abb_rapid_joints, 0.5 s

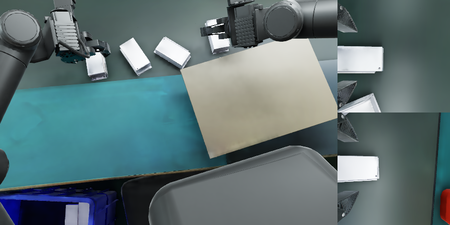R joints 89 -137 -56 -97 -133 6 -43, 520 -195 60, 43 1 -90, -1 -100 -1, 85. L joints -59 36 -64 -69 121 57 60, 517 212 51, 18 0 -98, 0 -100 0, 86. Camera 148 47 867, 18 -4 -98, -21 -98 0
T_ROB_R: MoveAbsJ [89.5,-136.9,-55.8,-97.5,-132.8,6.2,-43.1], vmax, fine, tool0;
T_ROB_R: g_MoveTo 85.4;
T_ROB_L: MoveAbsJ [-58.7,35.8,-64.3,-69.0,120.9,57.2,59.5], vmax, fine, tool0;
T_ROB_L: g_MoveTo 86.2;

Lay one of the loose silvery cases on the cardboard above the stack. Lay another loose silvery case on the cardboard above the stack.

T_ROB_R: MoveAbsJ [90.7,-138.7,-55.6,-95.0,-133.1,6.3,-42.4], vmax, fine, tool0;
T_ROB_R: g_MoveTo 85.6;
T_ROB_L: MoveAbsJ [-59.4,34.3,-64.7,-67.2,120.3,57.4,59.1], vmax, fine, tool0;
T_ROB_L: g_MoveTo 85.8;
